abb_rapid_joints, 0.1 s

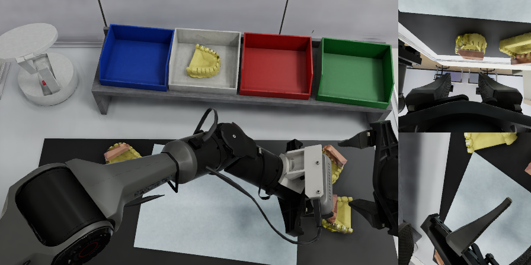R joints -4 65 -31 42 40 38, 251 -240 167, 45 39 -80, -82 -17 -55, 92. L joints -49 130 -90 -73 41 99, 231 -208 102, -17 -79 -58, 98 -15 -9, 43. Camera 1 -1 770, 48 0 -88, -2 -100 -1
T_ROB_R: MoveAbsJ [-3.7,64.5,-30.8,41.5,40.4,37.5], vmax, fine, tool0;
T_ROB_R: g_MoveTo 91.7;
T_ROB_L: MoveAbsJ [-49.3,129.6,-89.5,-73.3,40.8,98.6], vmax, fine, tool0;
T_ROB_L: g_MoveTo 43.1;

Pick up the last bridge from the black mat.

T_ROB_R: MoveAbsJ [-0.2,67.8,-34.3,49.0,44.8,34.2], vmax, fine, tool0;
T_ROB_R: g_MoveTo 92.2;
T_ROB_L: MoveAbsJ [-44.1,121.7,-81.8,-57.3,45.2,76.9], vmax, fine, tool0;
T_ROB_L: g_MoveTo 42.4;
